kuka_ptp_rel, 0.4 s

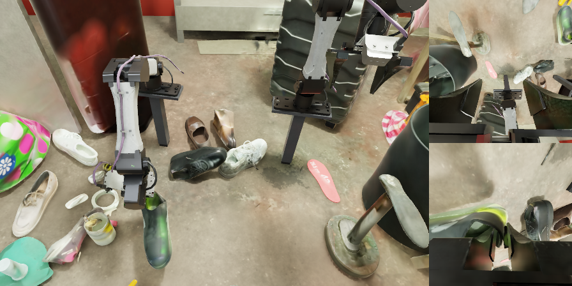R joints 12 149 95 -50 11 90, 366 -200 161, -20 -25 -95, -95 -20 25, 19. L joints 11 85 110 -86 6 10, 278 327 619, 48 -1 -88, 0 -100 0, 87. Camera 866 121 1019, -66 -12 -74, -19 98 0

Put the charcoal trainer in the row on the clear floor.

R: PTP_REL {A1 0.12, A2 3.85, A3 1.41, A4 2.16, A5 -0.20, A6 0.31}
R: GRIP(0.0)
